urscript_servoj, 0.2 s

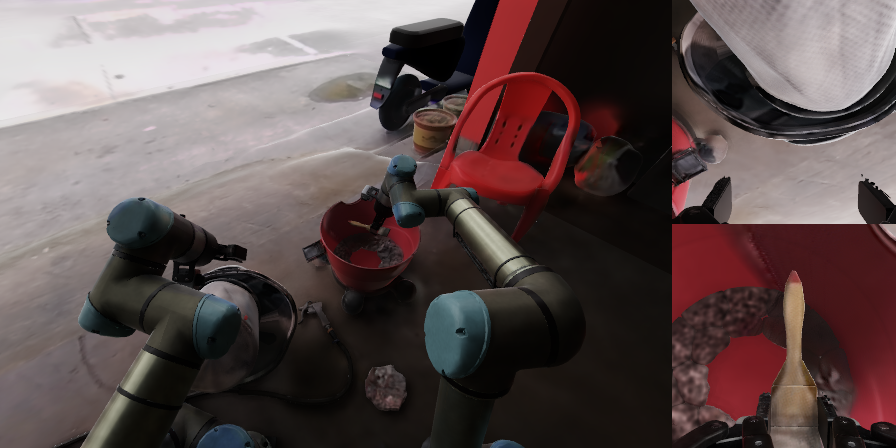R joints 97 -68 81 -114 -85 -235, 663 -51 232, 18 12 -98, 89 -44 11, 35. L joints 73 -128 113 -103 -83 -15, 366 364 418, 47 0 -88, -1 100 -1, 88. Camera -56 71 989, 69 2 -72, 4 -100 1
servoj([1.7008, -1.1814, 1.4085, -1.9905, -1.4750, -4.1052]) # right
rq_move(152) # right
servoj([1.2708, -2.2289, 1.9722, -1.8000, -1.4444, -0.2682]) # left
rq_move(0) # left

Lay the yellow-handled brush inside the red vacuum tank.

servoj([1.6614, -1.1622, 1.5601, -2.2436, -1.4202, -4.1422]) # right
rq_move(254) # right
